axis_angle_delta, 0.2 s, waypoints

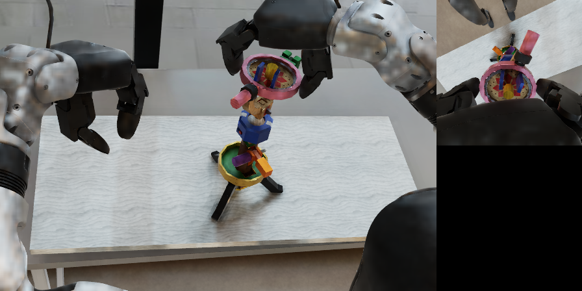R 347 31 296, -9 4 -100, 37 93 0, 74, tips -26 54 126, -25 139 118, -53 60 56. L 274 218 266, -26 -17 -95, 73 -68 -7, 22, tips 2 67 127, 1 96 130, 42 40 58. Camera -135 202 780, 61 -16 -78, -8 -99 14

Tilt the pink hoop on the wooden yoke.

right position: -0.2 0.0 -0.1; rotation: -0.16 -0.99 -0.06 1.8; gripper: 3.1; index: 0.0 0.0 0.0; middle: 0.0 0.0 0.0
left position: 0.0 0.0 0.0; gripper: 2.7; thumb: 0.0 0.0 0.0; index: 0.0 0.0 0.0
